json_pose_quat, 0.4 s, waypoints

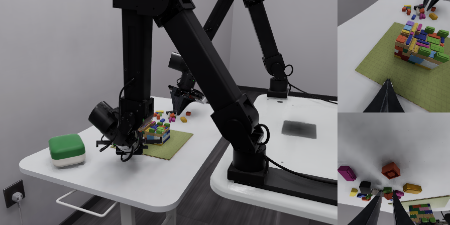R 337 -162 23, 20 35 -92, -87 49 0, 19. L 346 155 16, 33 -75 -57, -91 -41 1, 0. Camera -72 841 409, 38 -86 -34, -91 -40 0
{"right": {"position": [0.337, -0.162, 0.023], "rotation": [0.176, -0.494, 0.845, 0.102], "gripper": 0.019}, "left": {"position": [0.346, 0.155, 0.016], "rotation": [0.256, 0.746, -0.477, 0.388], "gripper": 0.000}}

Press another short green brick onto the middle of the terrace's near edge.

{"right": {"position": [0.341, -0.158, 0.014], "rotation": [0.181, -0.495, 0.844, 0.104], "gripper": 0.020}, "left": {"rotation": [0.256, 0.747, -0.476, 0.387]}}
